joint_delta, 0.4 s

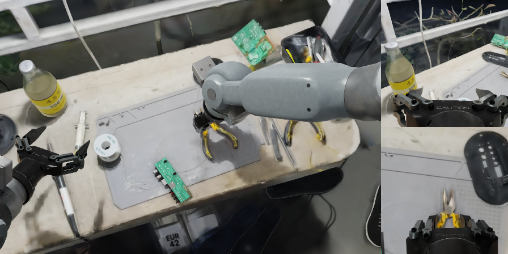R joints 37 84 -105 77 144 -31 25, 516 19 15, 15 9 -99, 52 -86 0, 45. L joints 101 -40 -54 -127 -52 33 1, 418 320 164, 79 -22 -58, -27 -96 1, 101. Camera 121 43 965, 38 2 -93, 6 -100 0

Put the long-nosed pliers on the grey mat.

R498500502499499500502517
